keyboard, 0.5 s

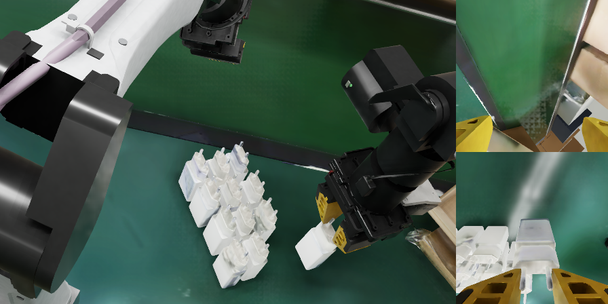R 293 564 324, -4 100 0, 40 1 -92, 21. L 142 469 540, 46 70 54, 4 -63 78, 65. Camera 704, 22 79 57, 96 -27 0

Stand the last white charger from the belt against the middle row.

R> a4 f9 w1 k1 x21 L> a1 f2
